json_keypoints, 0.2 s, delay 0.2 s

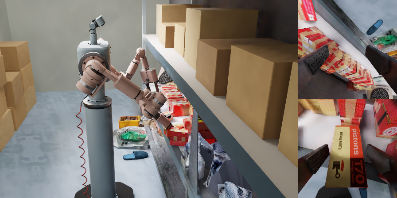R 489 -60 50, 72 17 -67, 23 -97 0, 82. L 429 406 161, 29 -3 -96, -64 74 -21, 82. Camera 85 -1768 893, 13 93 -34, 99 -14 0
{"right": {"points": [402.8, -79.8, 130.9, 477.3, -10.2, 49.7, 500.8, -109.4, 50.2]}, "left": {"points": [394.9, 409.5, 275.9, 396.8, 443.6, 150.1, 461.4, 368.1, 171.7]}}

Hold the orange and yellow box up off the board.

{"right": {"points": [402.8, -79.6, 117.9, 481.6, -29.0, 36.6, 496.1, -88.9, 36.8]}, "left": {"points": [394.6, 409.9, 275.6, 396.6, 443.8, 149.8, 461.1, 368.3, 171.5]}}
